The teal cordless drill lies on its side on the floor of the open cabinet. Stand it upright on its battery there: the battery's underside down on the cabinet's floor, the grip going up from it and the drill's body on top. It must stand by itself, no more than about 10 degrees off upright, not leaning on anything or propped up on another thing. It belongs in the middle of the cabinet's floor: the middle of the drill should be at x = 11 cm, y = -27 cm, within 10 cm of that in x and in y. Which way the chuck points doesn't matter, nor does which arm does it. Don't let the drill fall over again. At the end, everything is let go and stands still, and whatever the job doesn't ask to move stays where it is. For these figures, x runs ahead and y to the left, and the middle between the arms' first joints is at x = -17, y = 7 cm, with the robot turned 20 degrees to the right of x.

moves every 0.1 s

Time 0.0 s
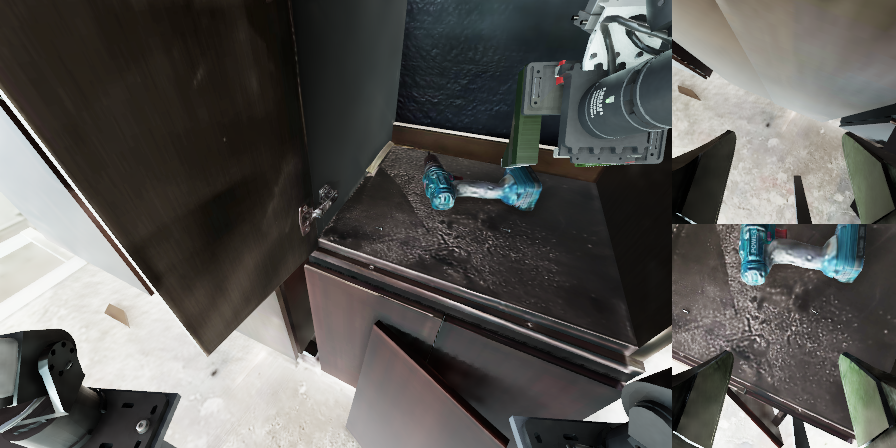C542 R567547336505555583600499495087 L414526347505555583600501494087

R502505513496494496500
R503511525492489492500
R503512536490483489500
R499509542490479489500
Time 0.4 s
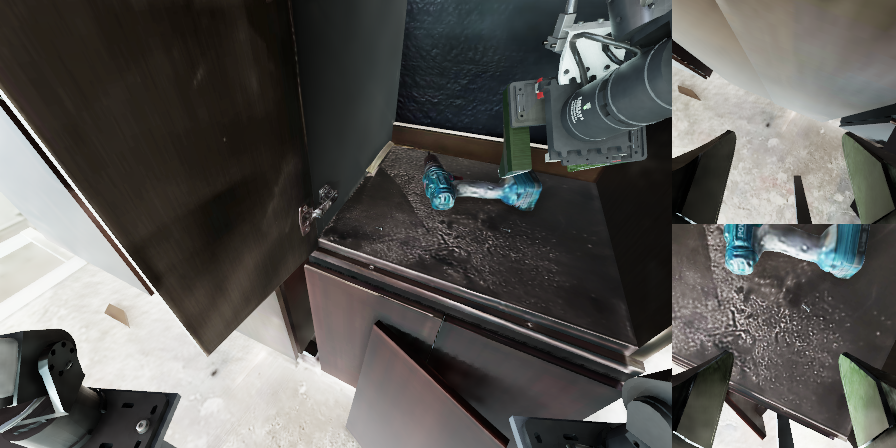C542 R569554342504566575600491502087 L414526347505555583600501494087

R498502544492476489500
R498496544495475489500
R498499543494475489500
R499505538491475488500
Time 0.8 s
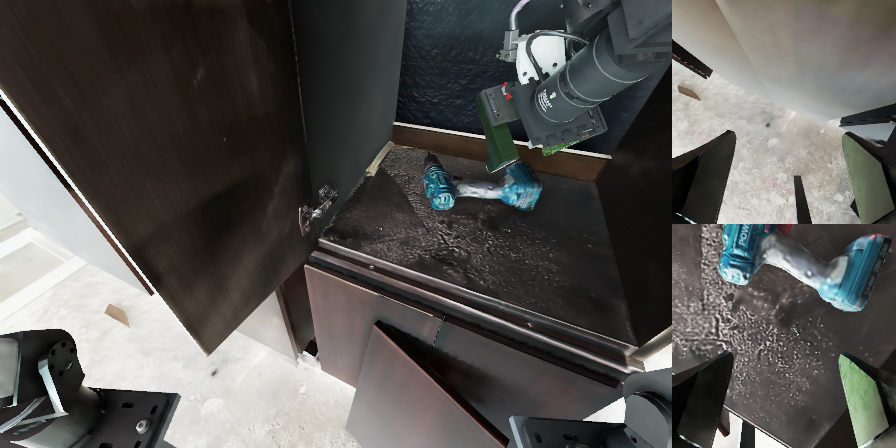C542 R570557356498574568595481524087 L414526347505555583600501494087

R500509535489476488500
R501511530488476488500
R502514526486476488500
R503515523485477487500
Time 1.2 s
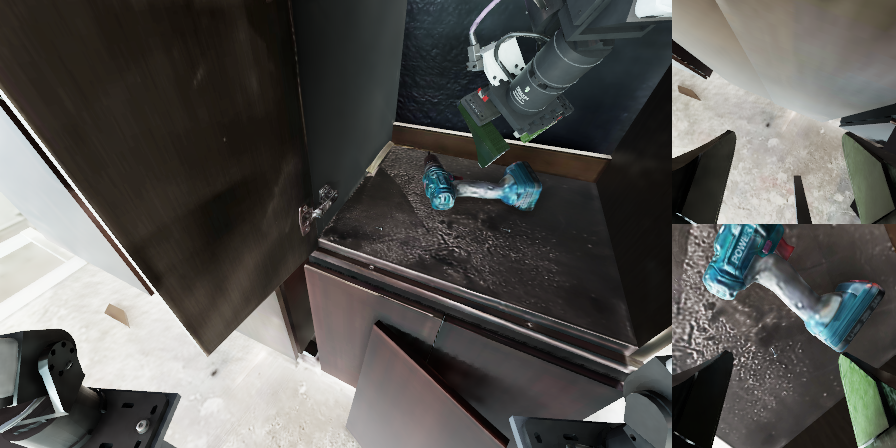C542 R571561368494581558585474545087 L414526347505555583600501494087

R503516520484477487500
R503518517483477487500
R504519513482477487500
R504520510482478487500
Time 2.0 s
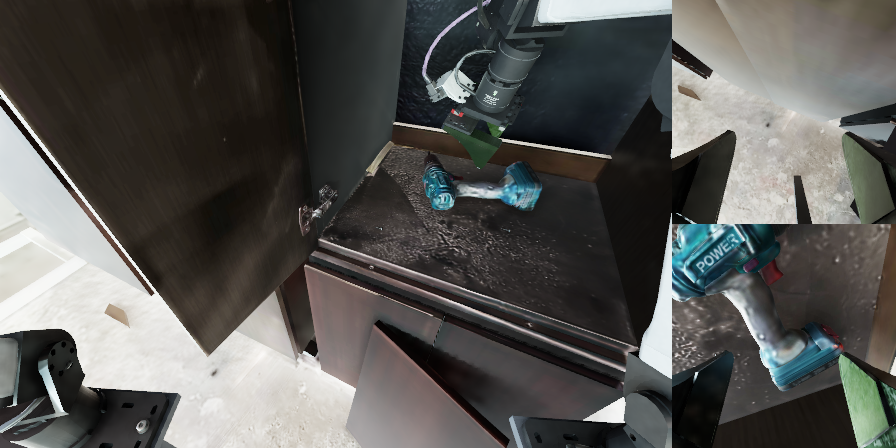C542 R573570385497594535553472580087 L414526347505555583600501494087

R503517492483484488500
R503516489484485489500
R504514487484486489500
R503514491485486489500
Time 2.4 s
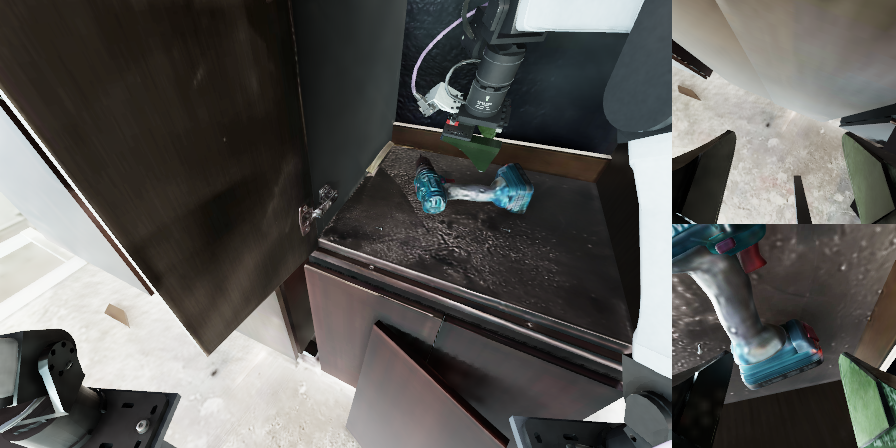C542 R574573386502596526539475589087 L414526347505555583600501494087

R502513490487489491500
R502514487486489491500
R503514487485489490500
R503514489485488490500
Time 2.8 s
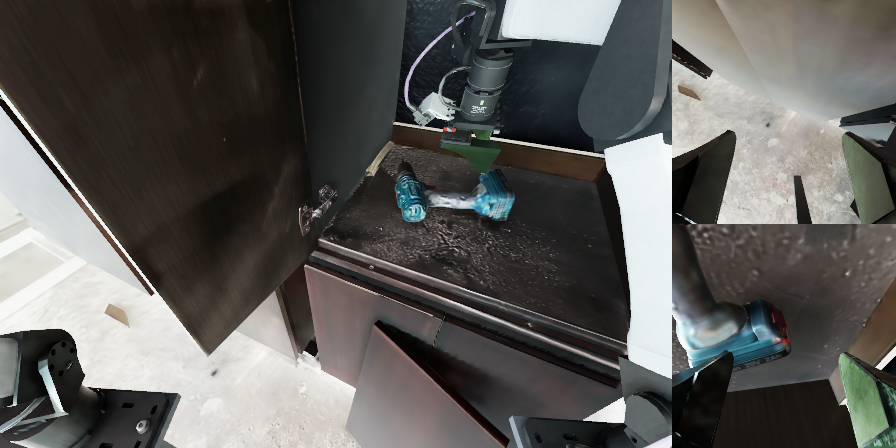C542 R574575387506598521529478593087 L414526347505555583600501494087

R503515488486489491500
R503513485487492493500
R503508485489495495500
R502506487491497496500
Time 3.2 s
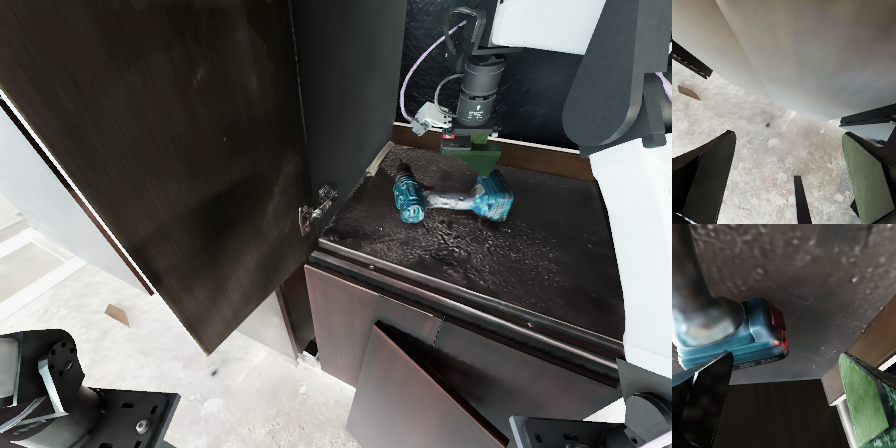C542 R574577387509598516522482596087 L414526347505555583600501494087

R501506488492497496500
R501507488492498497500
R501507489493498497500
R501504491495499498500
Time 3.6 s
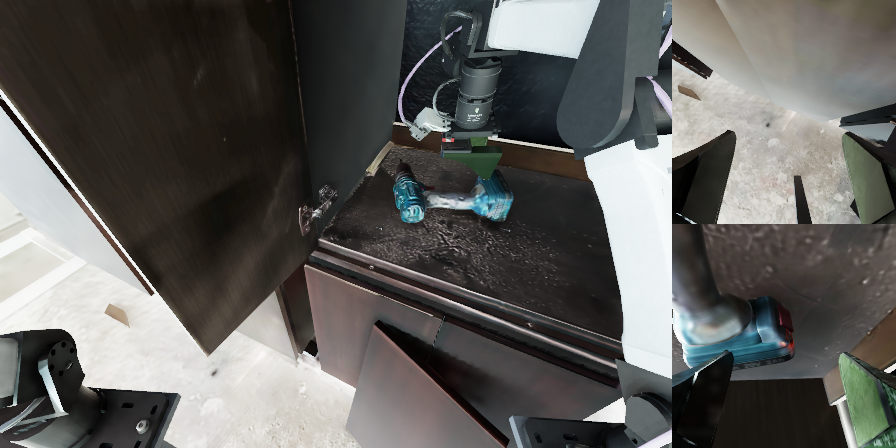C542 R574578385511599512520486597087 L414526347505555583600501494087

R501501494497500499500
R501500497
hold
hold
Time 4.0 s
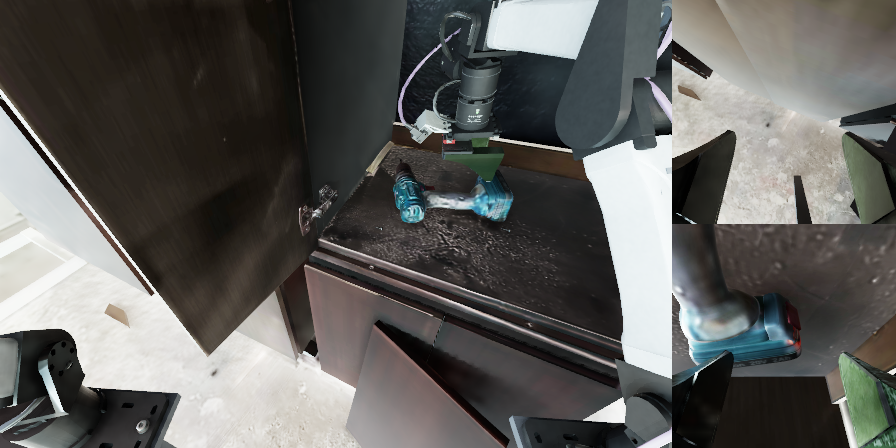C542 R574578383512599510520488597087 L414526347505555583600501494087

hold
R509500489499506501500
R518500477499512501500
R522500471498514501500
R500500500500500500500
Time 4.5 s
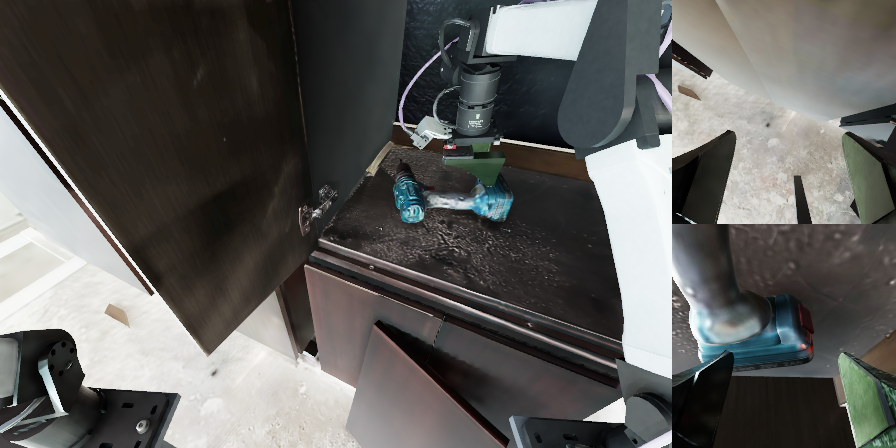C542 R575580380513599505521492597086 L414526347505555583600501494087

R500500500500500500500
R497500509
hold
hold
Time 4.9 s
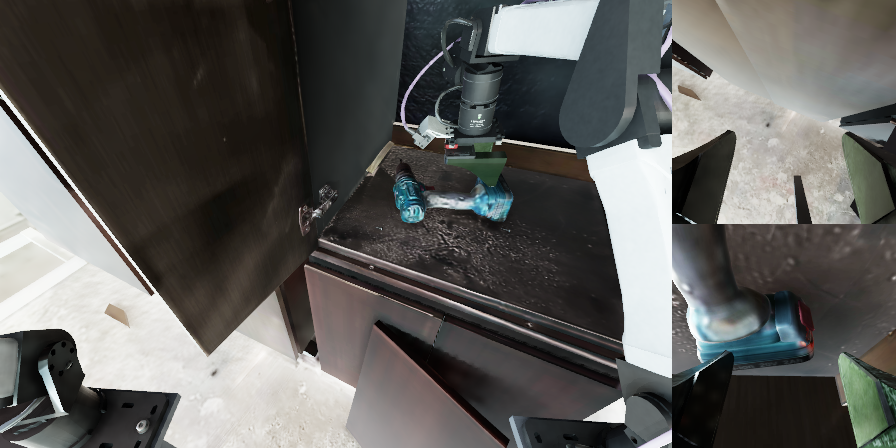C542 R576580381513599506522491597087 L414526347505555583600501494087

hold
R491491496
R482482493499499501500
R470483487498498501500
R465490483497499501500
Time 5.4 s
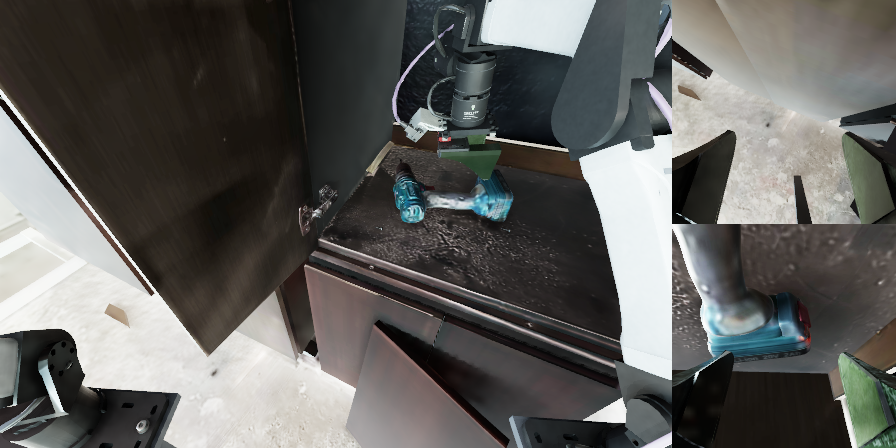C542 R570576380513599507518491598087 L414526347505555583600501494087

R467498479495501501500
R480499483496503501500
R486501486497504501500
R488503488498504502500
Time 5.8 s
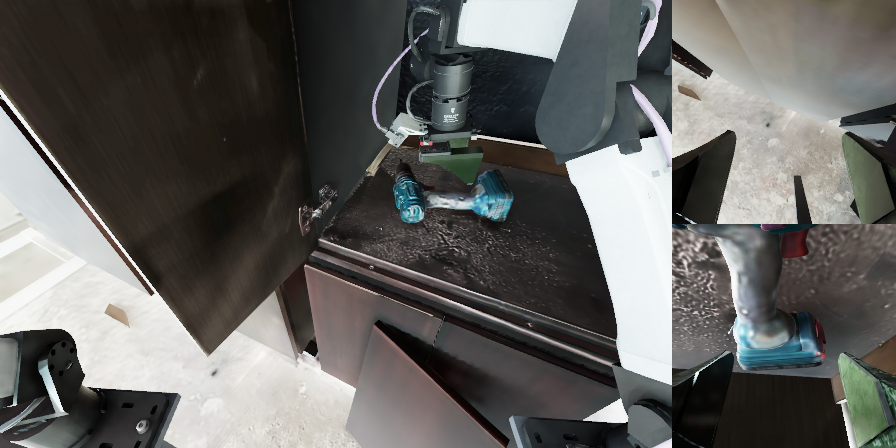C542 R562576377513599504515494599087 L414526347505555583600501494087

R487504489498504502500
R486505488498503502500
R487504489498502502500
R490505490498503502500
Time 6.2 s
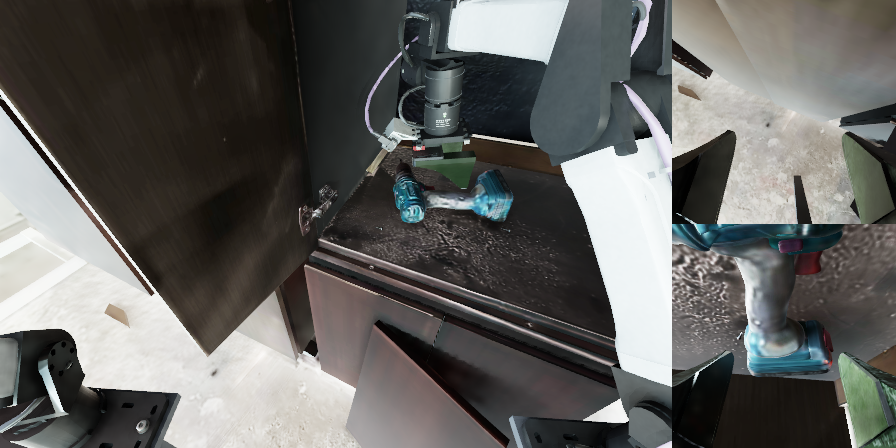C542 R558577375514599502515496599087 L414526347505555583600501494087

R491503492499503502500
R490503492499503502500
R489504491499503502500
R491503492499503503500
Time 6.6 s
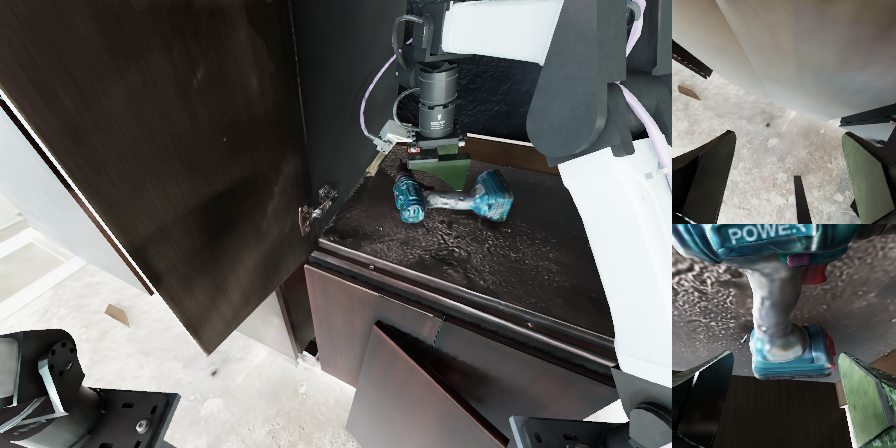C542 R556578374514599502515496599087 L414526347505555583600501494087

R495503494500503503500
R497501496500503503500
R497500497501503503500
R497498499502504503500
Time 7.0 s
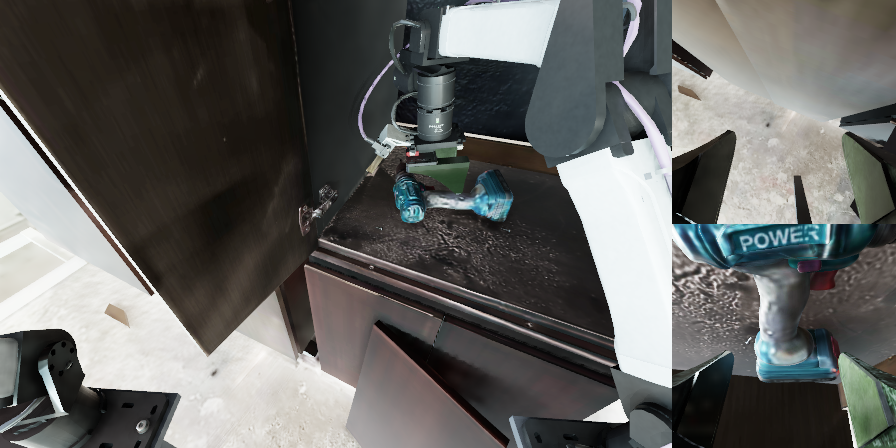C542 R556579373515599500515498599087 L414526347505555583600501494087

R497498499502504503500
R496497500502503503500
R497496501502502503500
R498495502503501503500
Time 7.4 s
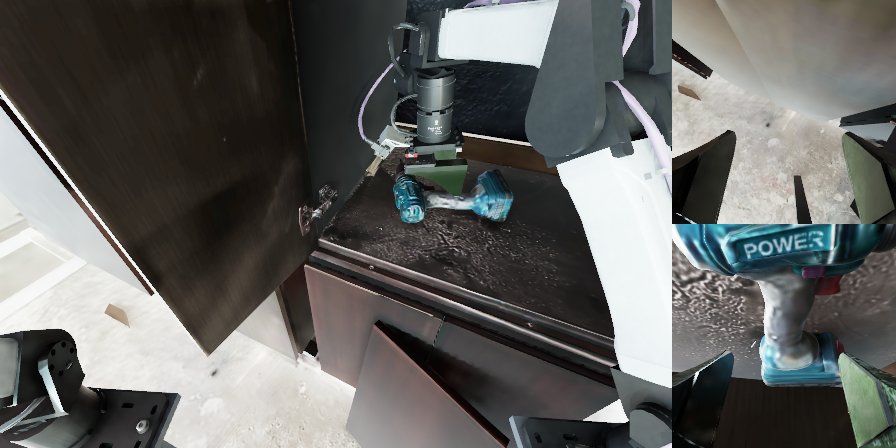C542 R555580372513599499517499599087 L414526347505555583600501494087

R499494502503500502500
R500493502
R500492503
R500494502
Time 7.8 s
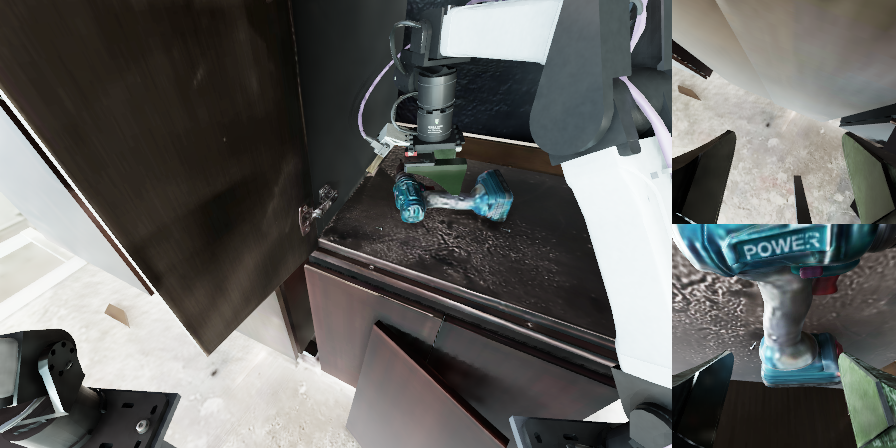C542 R555579372512599501517497598087 L414526347505555583600501494087

R500497501
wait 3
R503514499497500499500
R505526498495500499500
R505528498495500499500
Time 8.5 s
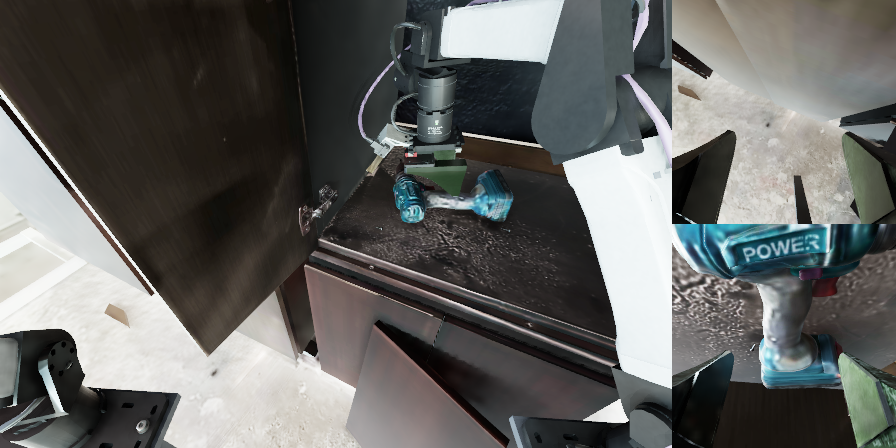C542 R555581372512599500517498598087 L414526347505555583600501494087

R505533498496500499500
R506533500497500499500
R505533500
R504528502
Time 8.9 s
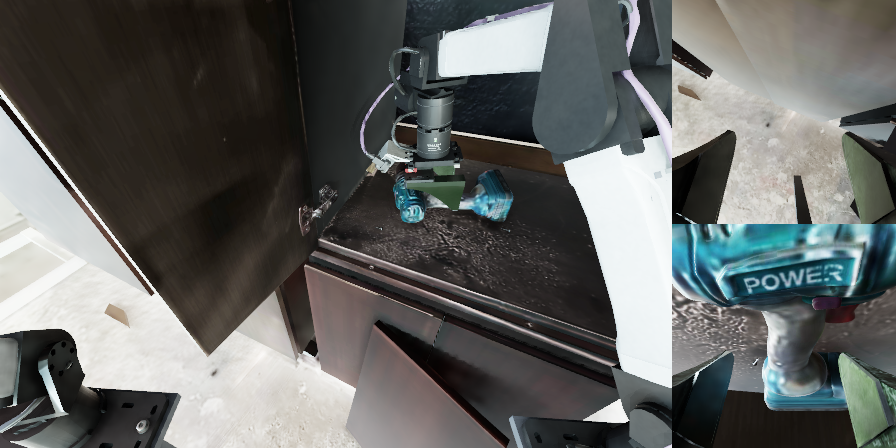C542 R556588371512599498518500598087 L414526347505555583600501494087

R504523503
R504521502
R504520501
R504520500
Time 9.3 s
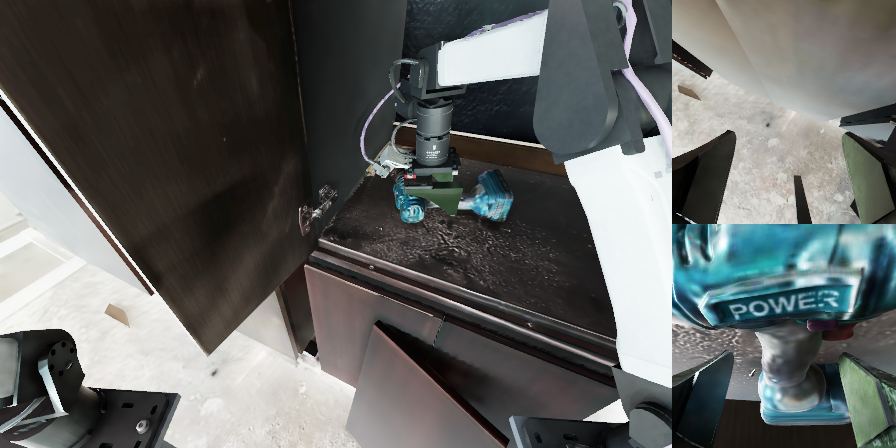C542 R556591372512599499518498598087 L414526347505555583600501494087

R505521499497499499500
R505520499497499499500
R505519499497499499500
R504517498497499499500
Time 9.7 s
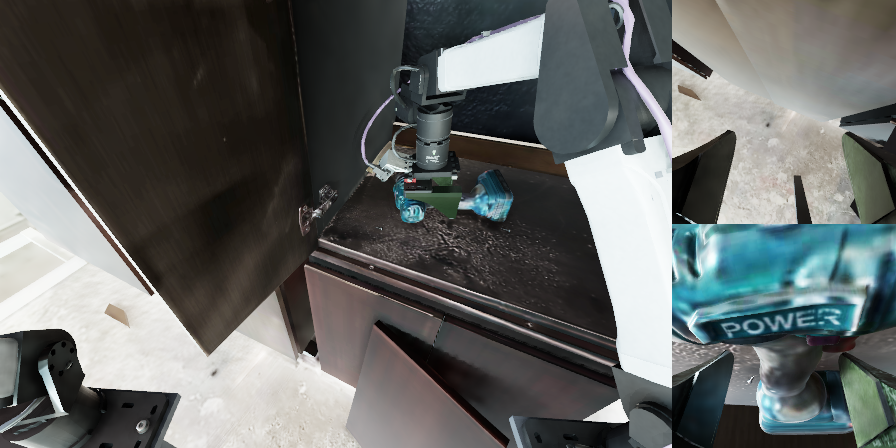C542 R556593372512599500519498598087 L414526347505555583600501494087

R504515498496498499500
R504514497496498499500
R504513497496498499500
R504513497496499499500
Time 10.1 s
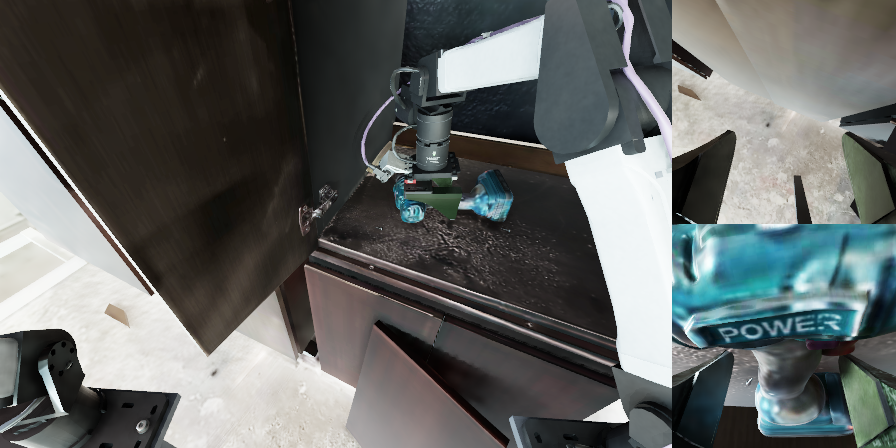C542 R556594372512599500518498598087 L414526347505555583600501494087

R503512497496499499500
R503512497496499499500
R501512497497499499500
R501510497497500499500
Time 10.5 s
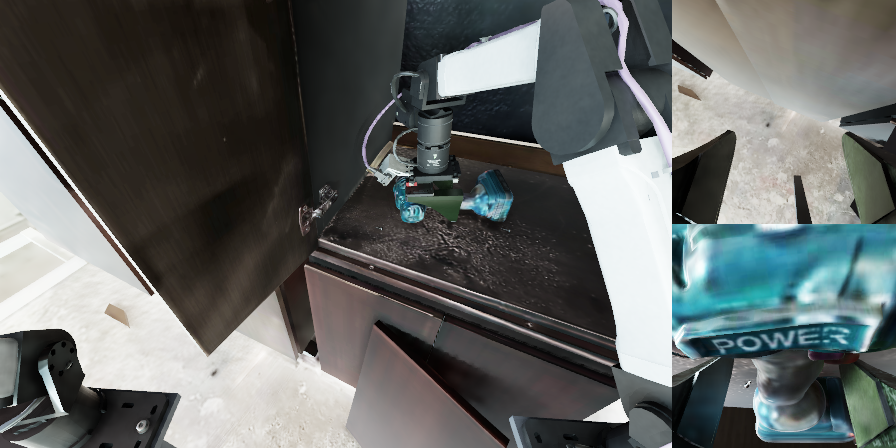C542 R557596372512599498517500599087 L414526347505555583600501494087

R500506498
R499503499
R499502499
R499502499
R499502499
R499502499
R500502499500501500460
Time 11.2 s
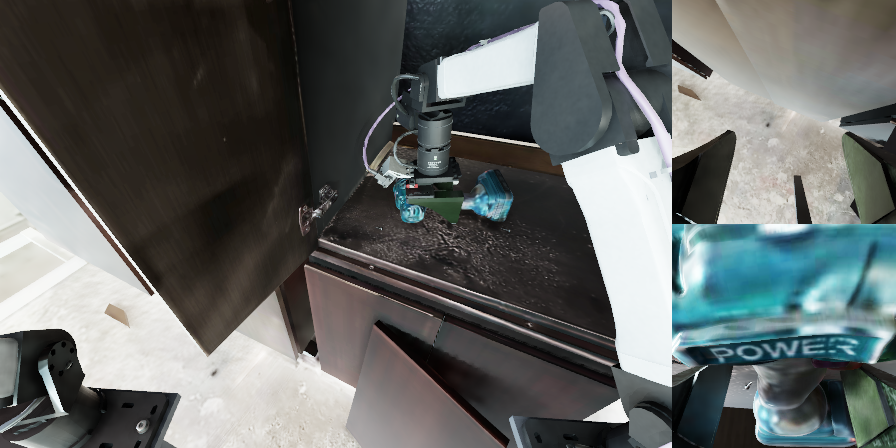C542 R558596371512599497517501599079 L414526347505555583600501494087

R500502499500501500460
R500501501500501500460
R499500502501501500460
R499500503501501500460
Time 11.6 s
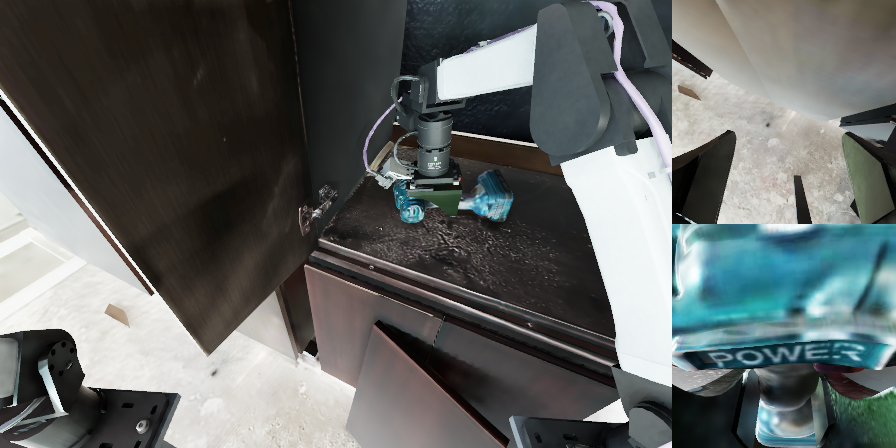C542 R558597371513599497517501599036 L414526347505555583600501494087

R499500501500501500465
R499500501500501500465
R499500501500501500465
R499492501
R500483501
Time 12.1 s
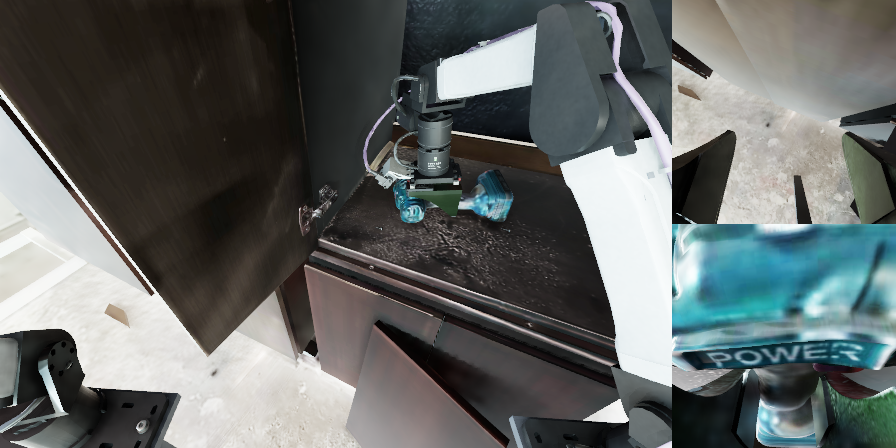C542 R558597371513599496518501598036 L414526347505555583600501494087

R500474501
R500464501
R500458501
R500452500503499500490
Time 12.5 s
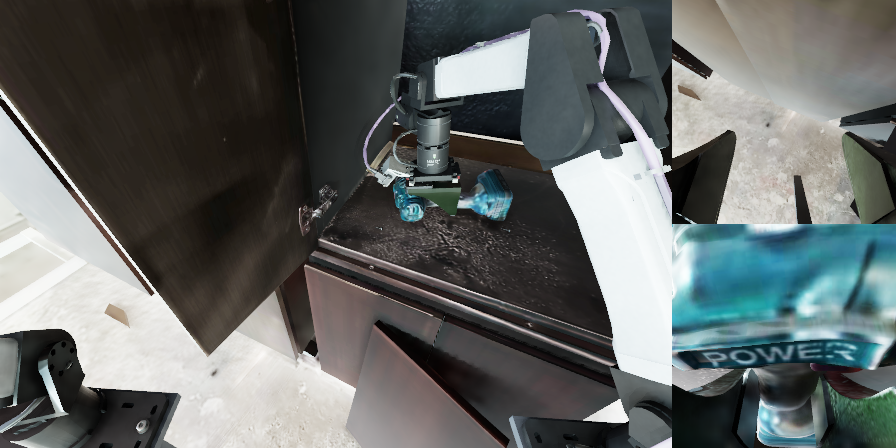C542 R558596371512599493519504598036 L414526347505555583600501494087

R500453500504498500490
R501454500504498500490
R502455500505498500490
R503455499505498499490
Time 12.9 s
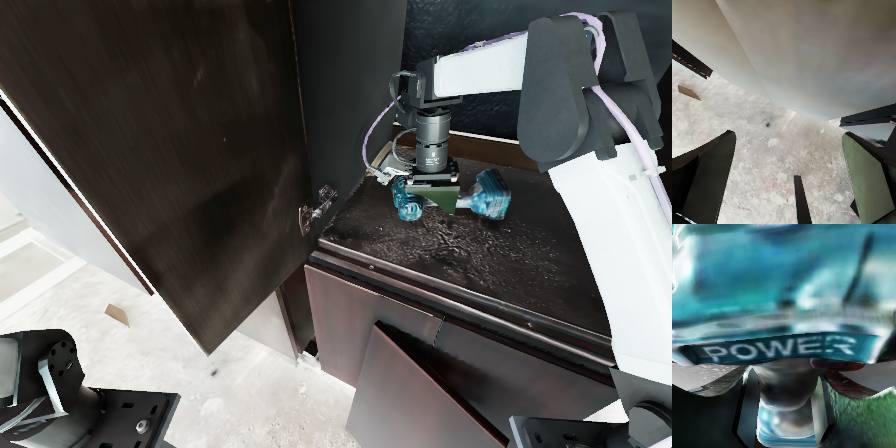C542 R557596372511599492520506598036 L414526347505555583600501494087

R503455499505498499490
R503455499505498499490
R503456500505498499490
R505459500505498498490
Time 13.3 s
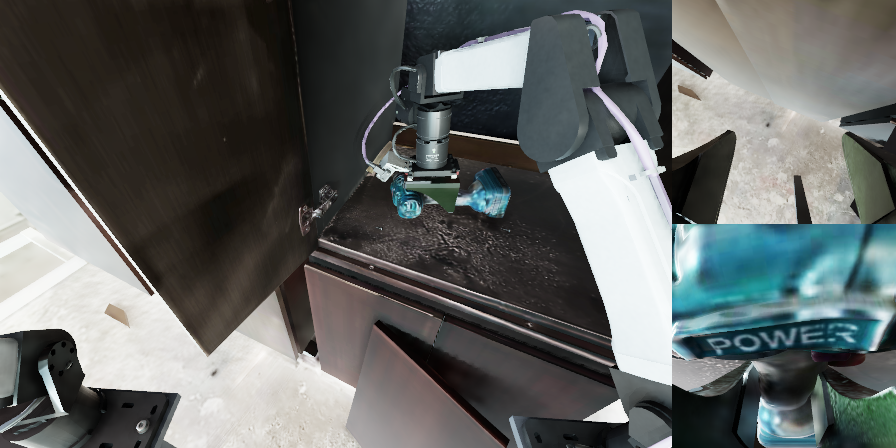C542 R556594371510599492519506598036 L414526347505555583600501494087

R505463500506498498490
R506468500505499498490
R505470501506499498490
R504472503507499498490
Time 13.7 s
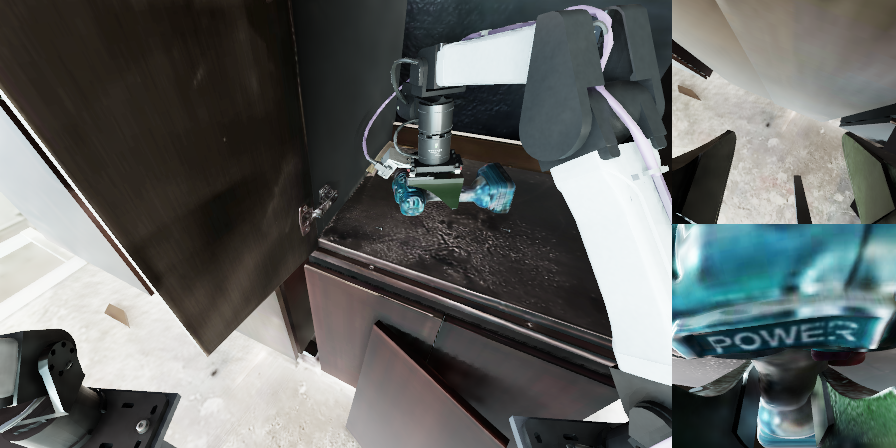C542 R557590370511599491518507598036 L414526347505555583600501494087

R503476505507500499490
R501485505506500500490
R500496504
R499505503
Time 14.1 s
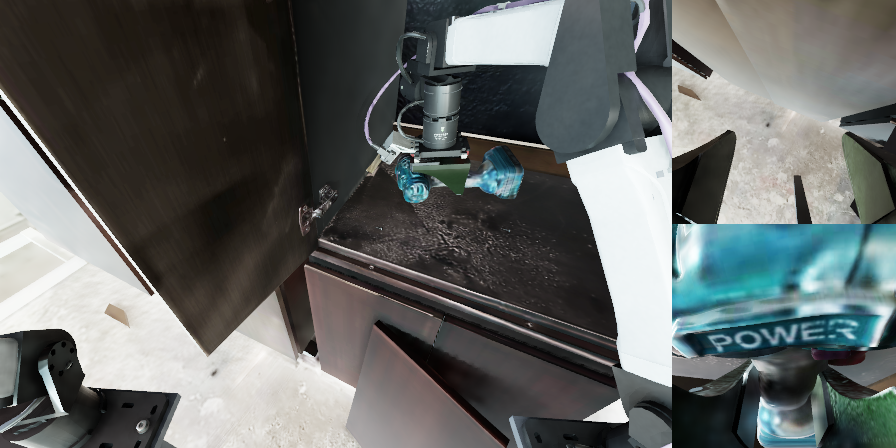C542 R558583371512599497518501598036 L414526347505555583600501494087

R499509502
R499509502
R498510502502502504490
R497510501505505509490
R495501500509507515490
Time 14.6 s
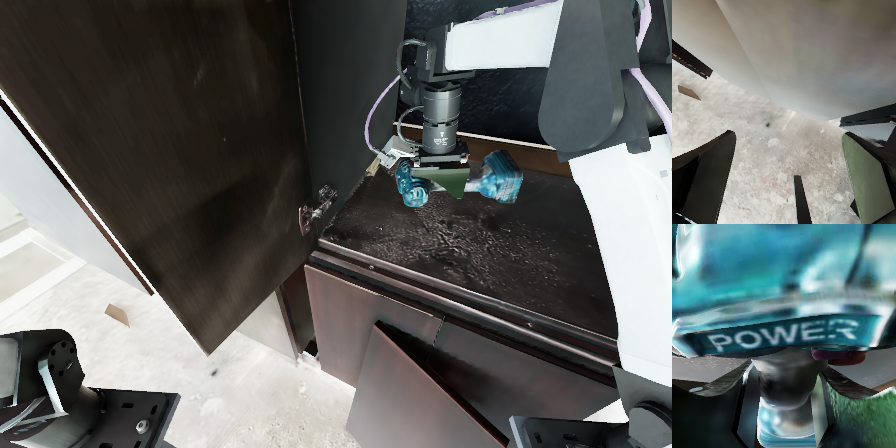C542 R558585370512599497518501598036 L414526347505555583600501494087

R492485501513510521490
R490468506517513524490
R488459511521514526490
R485460512522514528490
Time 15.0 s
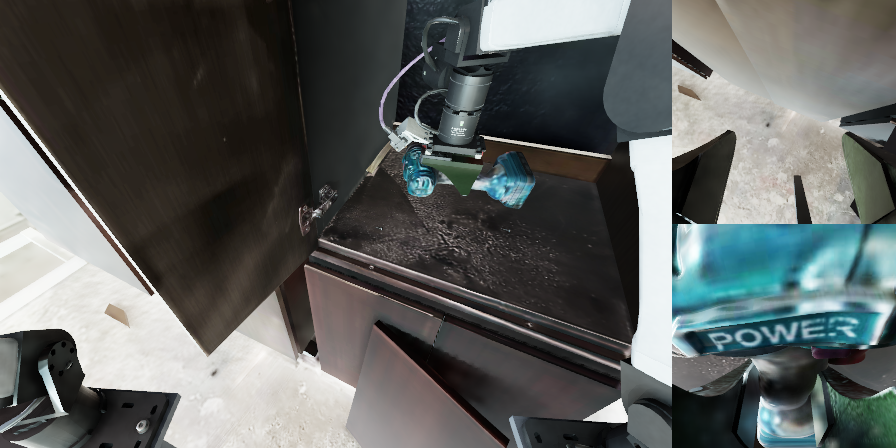C542 R559577366496600506528495596036 L414526347505555583600501494087

R481467511520513529490
R478474511519512530490
R474478515520511531490
R472479521522510532490
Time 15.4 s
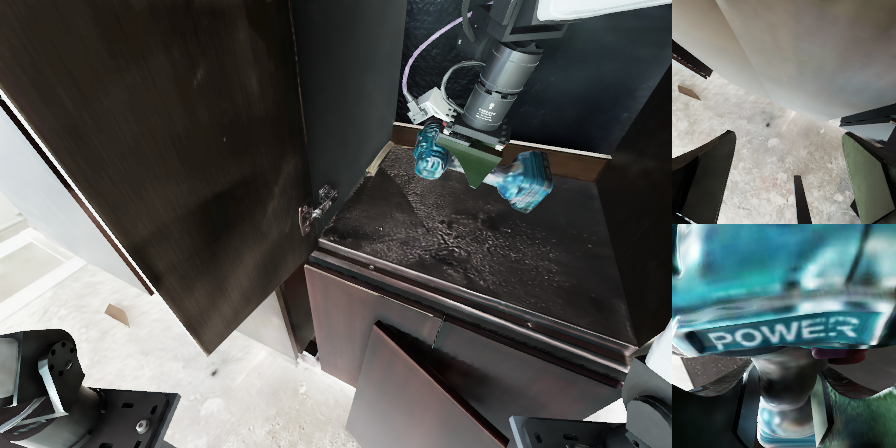C542 R559570360484597516541492591036 L414526347505555583600501494087

R470476527525510533490
R469472535529509534490
R468468541532508534490
R467464545535507535490
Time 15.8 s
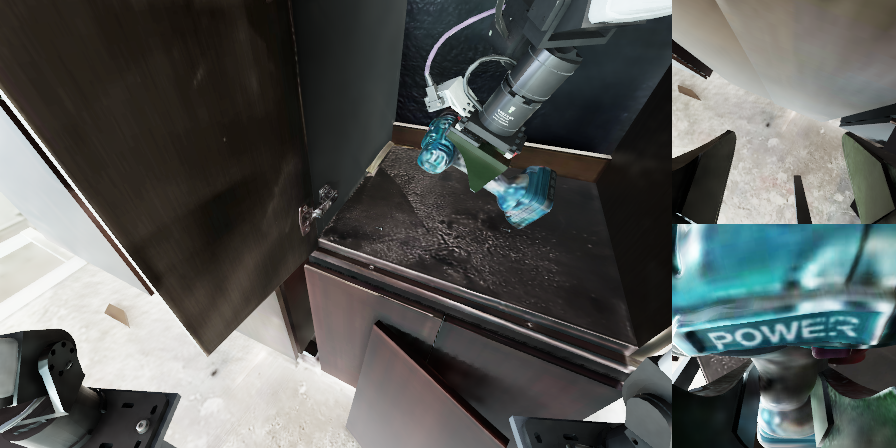C542 R558568355472592528555492583036 L414526347505555583600501494087

R465460548537505535490
R465456550539504535490
R467456552535500530490
R469455554533496524490
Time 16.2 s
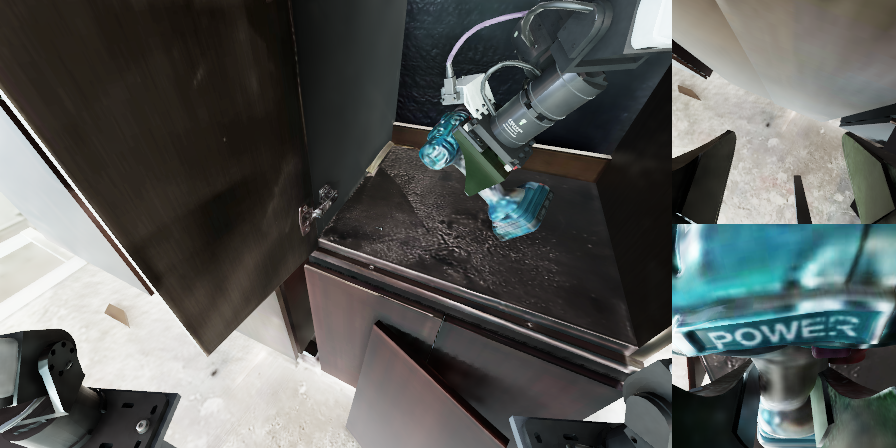C542 R556568353463582543568493573036 L414526347505555583600501494087

R471454555531494520490
R472456554531492518490
R471452550535494522490
R470449547539497527490
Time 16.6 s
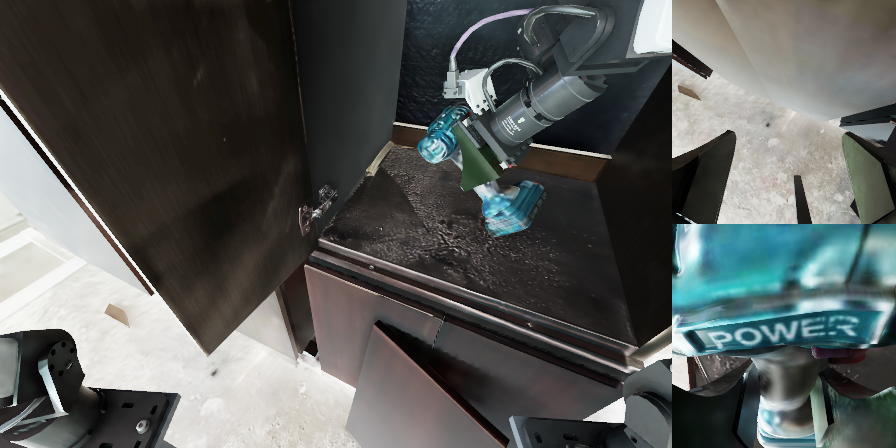C542 R555568356461579547570493571036 L414526347505555583600501494087

R471448545537496525490
R472445547535494521490
R473443552534492517490
R474443554535490515490
